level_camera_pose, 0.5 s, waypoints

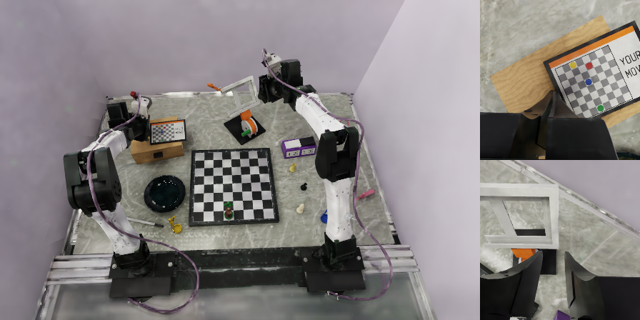R 109 771 773, -49 51 71, 83 2 56, 32. L -339 856 643, 18 63 75, 96 3 -26, 0. Camera 953, 2 86 52, 100 -2 0
R527693443451551571583502556032 L415714411518563575596503474000

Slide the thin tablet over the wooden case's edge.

R527693443450551570582503557032 L417714409521565573596501472000
